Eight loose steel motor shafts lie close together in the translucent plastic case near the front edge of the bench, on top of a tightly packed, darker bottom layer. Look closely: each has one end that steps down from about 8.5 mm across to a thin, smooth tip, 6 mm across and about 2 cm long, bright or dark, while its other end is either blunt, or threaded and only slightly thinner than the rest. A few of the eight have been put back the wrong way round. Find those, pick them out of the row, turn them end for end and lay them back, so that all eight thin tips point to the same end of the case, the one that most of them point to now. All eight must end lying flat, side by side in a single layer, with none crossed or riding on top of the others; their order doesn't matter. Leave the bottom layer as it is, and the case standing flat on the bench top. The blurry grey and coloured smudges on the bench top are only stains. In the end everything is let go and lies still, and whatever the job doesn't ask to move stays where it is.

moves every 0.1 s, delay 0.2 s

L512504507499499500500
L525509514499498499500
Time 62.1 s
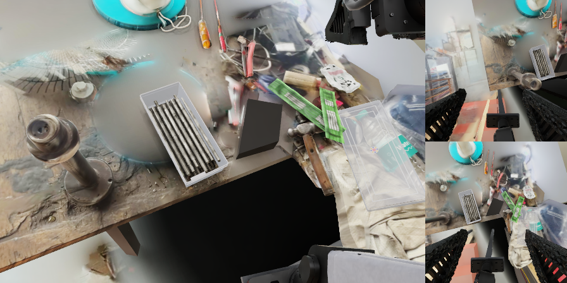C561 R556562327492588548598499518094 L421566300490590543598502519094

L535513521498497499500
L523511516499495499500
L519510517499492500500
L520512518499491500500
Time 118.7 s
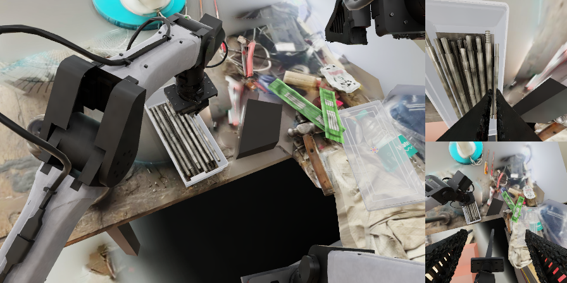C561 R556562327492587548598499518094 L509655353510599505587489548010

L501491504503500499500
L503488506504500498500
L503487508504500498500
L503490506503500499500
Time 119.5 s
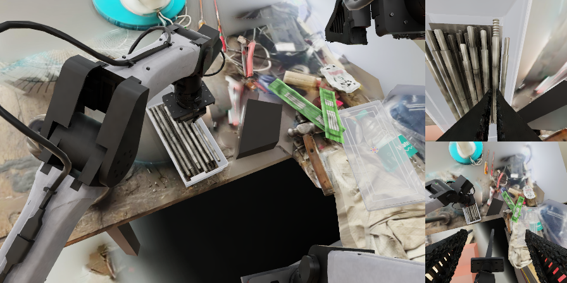C561 R556562327492587548598499518094 L508659351508600503587491548010

L501493503
L501492504
L502490504
L501490504
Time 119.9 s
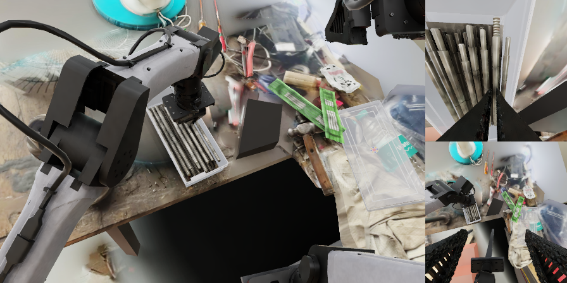C561 R556562327492587548598499518094 L508660351508600503587491548010

L501490503
L501490503
L501490504
L501489504
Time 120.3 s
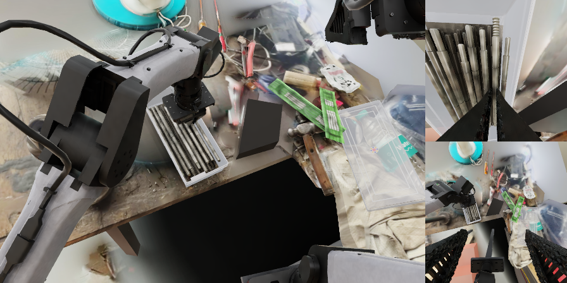C561 R556562327492587548598499518094 L508661351509600503587491548010

L501489504
L501489504
L501489504
L501489504
L501489504
L501489504
L501489504
L501489504
L501490504
L501490503
L501490504
L501490503
L501490503
L501490503
L501490504
L501490503
L501490503
L501490503
L501490503
L501494503
L500497502
L500498502
L500501501
L500502501
L500502501
L500502501
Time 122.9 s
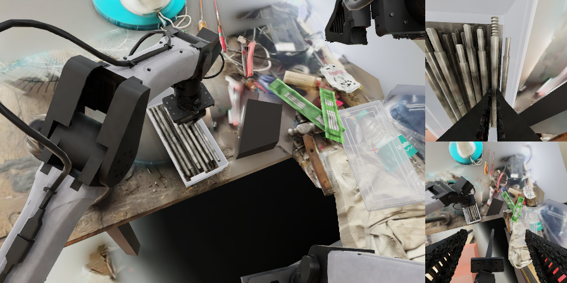C561 R556562327492587548598499518094 L508661351509600503587491548010

L500503501
L499503501
L499503500
L500503500
L499503500
L499503500
L499503500
L499503500
L499503500
L500503500
L500503500
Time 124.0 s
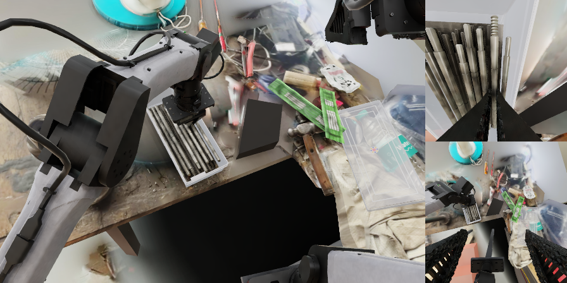C561 R556562327492587548598499518094 L508661351509600504587490548010

L500503500
L499503500
L500503500
L500503500
L500503500
L500503500
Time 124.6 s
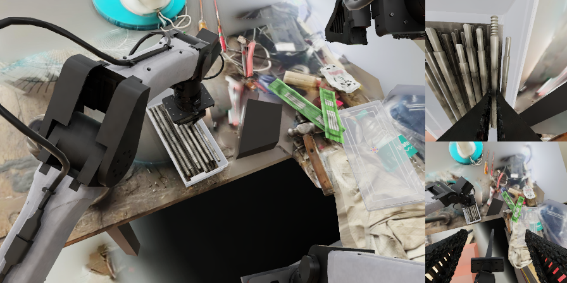C561 R556562327492587548598499518094 L508661351509600504587490548010

L500503500
L500503500
L500501501
L501498501
L501498501500500500490
L501499501500500500490
L501499502501500499494
L501498502501500499494
L500499501500500500494
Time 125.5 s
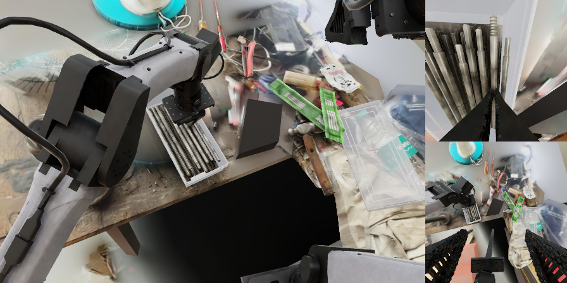C561 R556562327492587548598499518094 L508661351509599504587490548007

L501488504501500499494
L502478506503500499494
L503473507503500499494
L503467507503500499494
L504457508503500499494
L503449508
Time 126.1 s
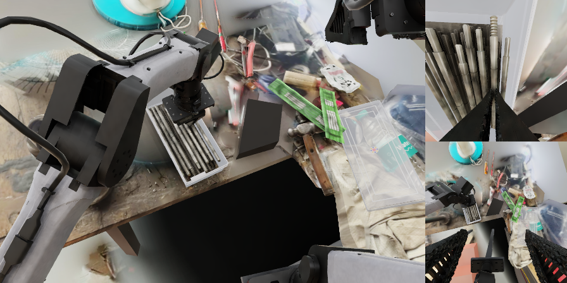C561 R556562327492587548598499518094 L508661351509599505587490548007

L509446500502503499494
L514448490501506500494
L513461476498513503494
L515468470498519506494
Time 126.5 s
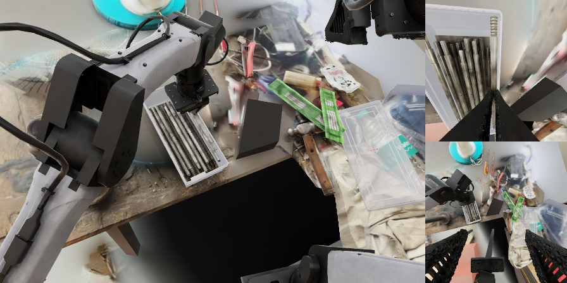C561 R556562327492587548598499518094 L510652354511599507587487547007

L516473470499523506494
L512477471499525507494
L503488480498526508494
L498496489498527509494
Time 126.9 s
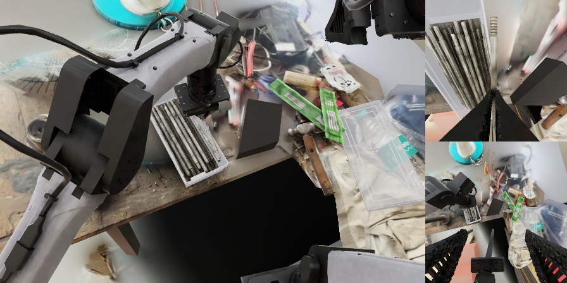C561 R556562327492587548598499518094 L515648346509600503594491532007

L493496497500528507494
L491501499500528507494
L487509494497529507494
L487509495497529507494
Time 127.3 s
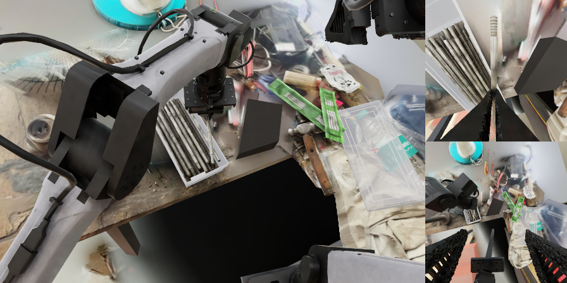C561 R556562327492587548598499518094 L517645345506600504600494504007

L489509496498529506494
L488507498498529505494
L489507498499544505494
L489507498500559506494
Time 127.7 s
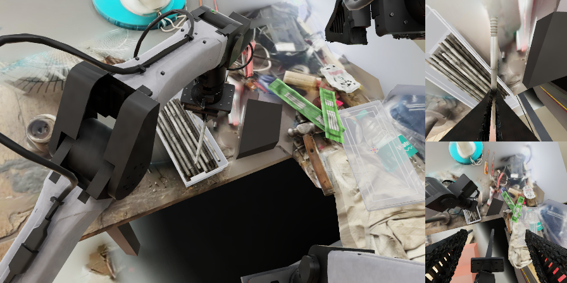C561 R556562327492587548598499518094 L517645344505600503598496479007

L491507497500572506494
L492507497500579506494
L492507496500582506494
L493506496500584506494
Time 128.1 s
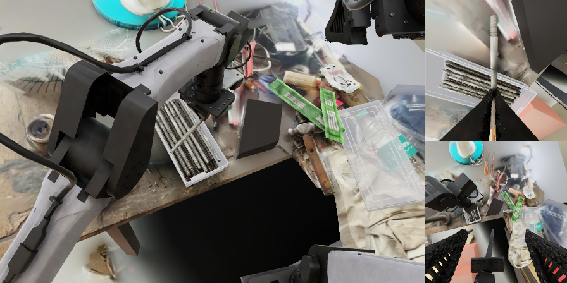C561 R556562327492587548598499518094 L516645344504600503573499431007

L493506496500584506494
L493506496500585506494
L493507496500585505494
L493507495500585505494
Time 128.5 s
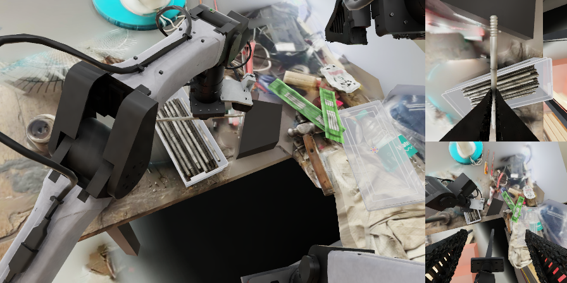C561 R556562327492587548598499518094 L515645343504600504501504400007

L495503497501569505494
L496499499502554504494
L496504498500536503494
L495509498499524503494
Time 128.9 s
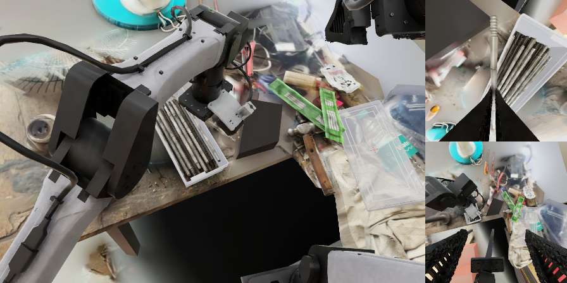C561 R556562327492587548598499518094 L514646343504600504433506426007

L495512497499515503494
L495514496498510503494
L495514496497507503494
L496511498498506502494
